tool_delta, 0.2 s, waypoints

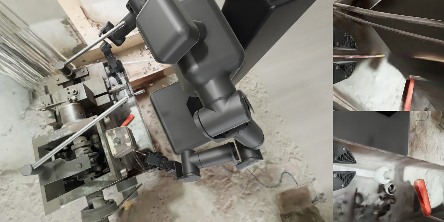R -276 1148 459, 32 75 -58, -89 2 -46, 15. L -118 1118 16, -64 73 26, 38 0 92, 22. Camera 1164, 0 97 24, 100 0 0

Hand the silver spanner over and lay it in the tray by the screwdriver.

R501500498501500500485 L505505498499500501499
